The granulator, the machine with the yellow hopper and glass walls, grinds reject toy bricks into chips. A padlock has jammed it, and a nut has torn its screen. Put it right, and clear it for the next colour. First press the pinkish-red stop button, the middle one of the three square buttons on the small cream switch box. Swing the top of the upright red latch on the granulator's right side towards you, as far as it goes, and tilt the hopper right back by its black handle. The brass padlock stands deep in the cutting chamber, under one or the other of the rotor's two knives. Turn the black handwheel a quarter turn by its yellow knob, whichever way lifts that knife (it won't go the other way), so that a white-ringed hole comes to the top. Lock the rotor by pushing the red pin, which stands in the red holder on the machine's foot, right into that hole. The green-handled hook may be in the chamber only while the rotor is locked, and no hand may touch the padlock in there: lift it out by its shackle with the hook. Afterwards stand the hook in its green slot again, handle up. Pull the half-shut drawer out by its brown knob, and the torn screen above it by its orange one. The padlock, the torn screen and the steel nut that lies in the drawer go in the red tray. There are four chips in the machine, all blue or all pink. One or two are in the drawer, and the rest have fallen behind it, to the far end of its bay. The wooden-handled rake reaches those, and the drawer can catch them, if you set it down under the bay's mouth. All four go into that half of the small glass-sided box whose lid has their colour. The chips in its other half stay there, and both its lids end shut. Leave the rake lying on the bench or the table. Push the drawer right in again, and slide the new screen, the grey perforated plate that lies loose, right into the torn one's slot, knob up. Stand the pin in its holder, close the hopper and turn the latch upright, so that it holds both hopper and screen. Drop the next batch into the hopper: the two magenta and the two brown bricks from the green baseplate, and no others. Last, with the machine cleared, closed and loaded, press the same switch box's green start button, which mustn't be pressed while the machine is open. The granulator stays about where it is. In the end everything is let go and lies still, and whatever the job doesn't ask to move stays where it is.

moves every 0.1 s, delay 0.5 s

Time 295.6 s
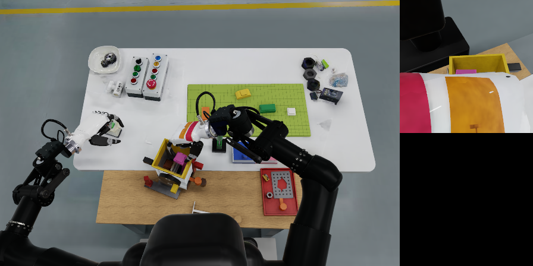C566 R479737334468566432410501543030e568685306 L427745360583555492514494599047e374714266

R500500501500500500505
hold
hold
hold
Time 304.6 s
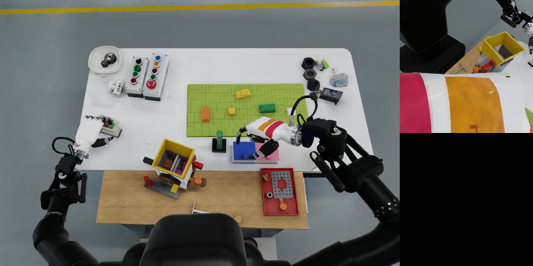C566 R528719335433558453438493578048e604676272 L408781379564572529496466594047e388734276

L499488491
L499488491
L499492493
L499492492
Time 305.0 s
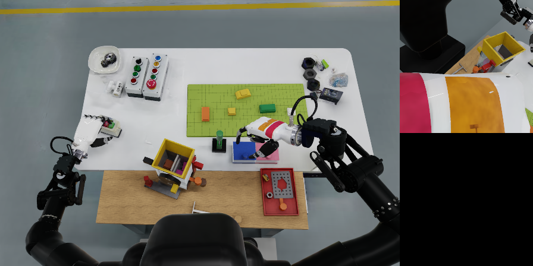C566 R528719335433558453438493578048e604676272 L408777378564571529496466594047e385731273

L500490491
L500489490
L499489490
L500489489
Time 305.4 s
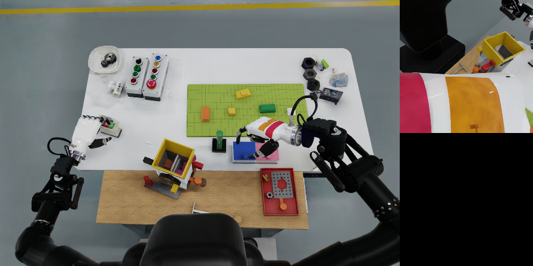C566 R528719335433558453438493578048e604676272 L409772375564571529496466594047e381728269

L500489489
L500491490
L500490491
L500489491
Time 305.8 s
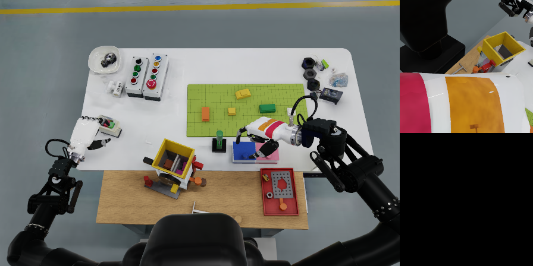C566 R528719335433558453438493578048e604676272 L409768371564571529496466594047e378725265

L500489490
L500489490
L500489490
L501489490
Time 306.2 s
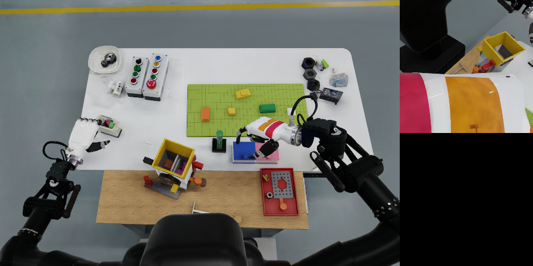C566 R528719335433558453438493578048e604676272 L410763368564571529495466594047e376722262

L501490490
L499494494
L498499498
hold
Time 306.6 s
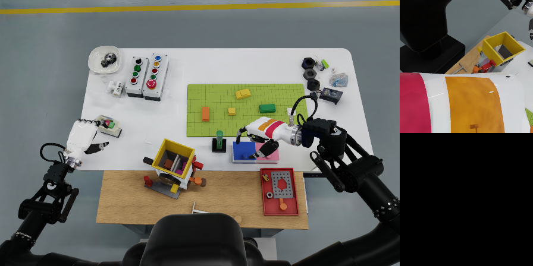C566 R528719335433558453438493578048e604676272 L411759364564571529495466594047e373718259

hold
hold
hold
hold
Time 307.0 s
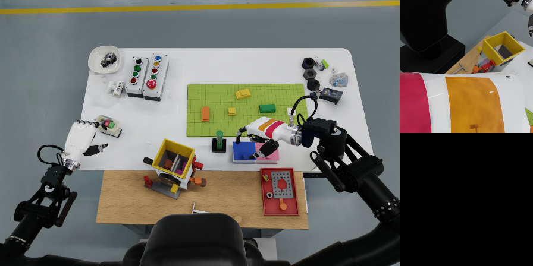C566 R528719335433558453438493578048e604676272 L412755362564572529495466594047e372714257

hold
hold
hold
hold
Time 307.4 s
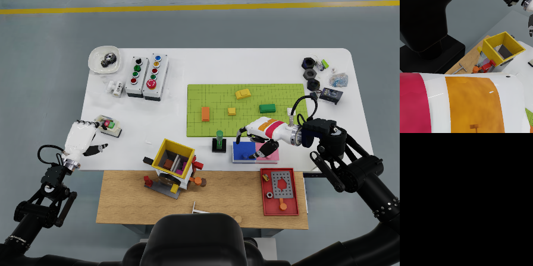C566 R528719335433558453438493578048e604676272 L411755362563572529495466594047e372714257

hold
hold
hold
hold
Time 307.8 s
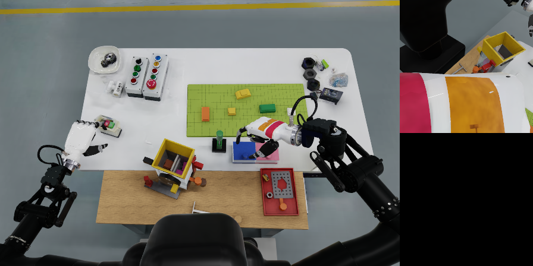C566 R528719335433558453438493578048e604676272 L411756362563572529495466594047e372714257

done
